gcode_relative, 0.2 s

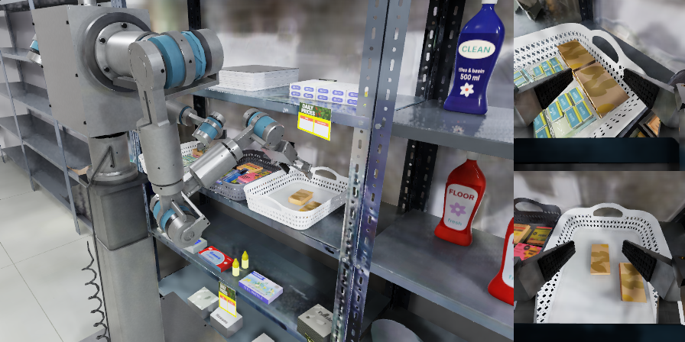R 521 -261 107, 74 12 -66, 17 -99 0, 79. L 523 211 63, 45 65 -61, 82 -57 -1, 84. Camera -352 -954 551, 65 67 -37, 72 -69 1

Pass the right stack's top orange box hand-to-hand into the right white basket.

T1 G91 G1 X0.0 Y0.0 Z0.0 A0.0 B0.0 C0.0 S80.2
T2 G91 G1 X-0.8 Y-0.1 Z-6.6 A-0.8 B0.3 C3.2 S86.3
